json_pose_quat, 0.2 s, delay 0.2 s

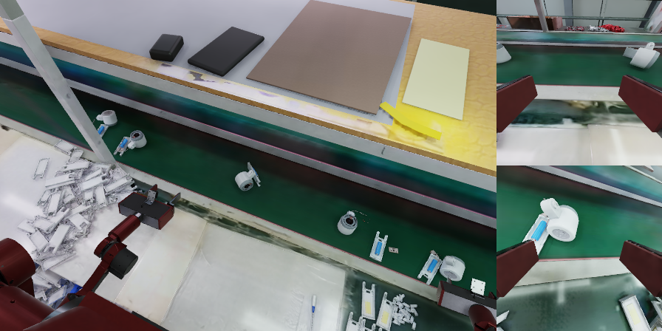R 532 -556 91, 67 -26 -70, -8 -96 27, 92. L 463 426 79, 93 1 -37, 2 -100 2, 92. Camera 84 -66 952, 56 25 -79, 40 -91 0
{"right": {"position": [0.532, -0.556, 0.091], "rotation": [0.143, 0.921, 0.011, 0.363], "gripper": 0.092}, "left": {"position": [0.463, 0.426, 0.079], "rotation": [0.003, 0.828, 0.015, 0.560], "gripper": 0.092}}

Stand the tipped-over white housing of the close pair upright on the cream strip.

{"right": {"position": [0.581, -0.536, 0.122], "rotation": [0.058, 0.967, -0.035, 0.246]}, "left": {"position": [0.463, 0.426, 0.078], "rotation": [0.003, 0.829, 0.015, 0.560]}}
